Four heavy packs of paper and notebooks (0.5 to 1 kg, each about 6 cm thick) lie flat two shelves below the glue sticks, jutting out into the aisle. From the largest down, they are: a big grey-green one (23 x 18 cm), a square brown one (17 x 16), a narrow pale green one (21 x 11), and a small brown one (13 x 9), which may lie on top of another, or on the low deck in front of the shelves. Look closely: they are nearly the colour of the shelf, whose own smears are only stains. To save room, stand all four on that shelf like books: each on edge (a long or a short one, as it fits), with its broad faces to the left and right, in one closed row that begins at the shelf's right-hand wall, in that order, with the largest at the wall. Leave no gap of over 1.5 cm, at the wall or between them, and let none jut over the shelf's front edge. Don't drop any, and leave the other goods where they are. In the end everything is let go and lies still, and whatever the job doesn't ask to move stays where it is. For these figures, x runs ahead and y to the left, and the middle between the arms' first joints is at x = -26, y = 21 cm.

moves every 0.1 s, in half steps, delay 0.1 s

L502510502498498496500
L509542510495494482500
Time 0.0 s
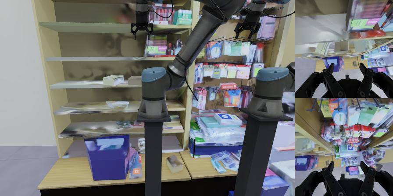C514 R666470529498588548600501503088 L492471525499589546600500502087

L521586521486484459500
L537628530479474437500
L553656529468464418500
L571670524461456406500
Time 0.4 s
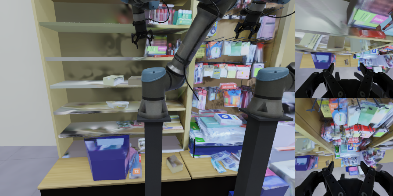C514 R666470529498588548600501503088 L497487528519590539595474515087

L589670515449446397500
L604660507437438391500
L612644500426432388500
L610622496418430388500
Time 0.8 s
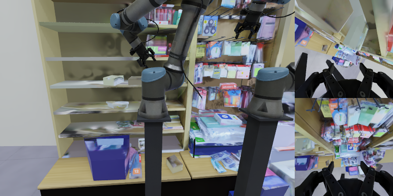C514 R666470529498588548600501503088 L513517531563573525551436558087

L606598493411432391500
L596576495407436395500
L584560496407442401500
L568548497408448411500
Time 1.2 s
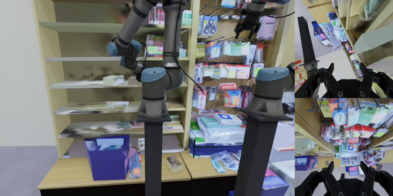C514 R666470529498588548600501503088 L532535530590533529481471594087

L554538499418456422500
L542530500429466436500
L530522500448474451500
L516514501467486470500
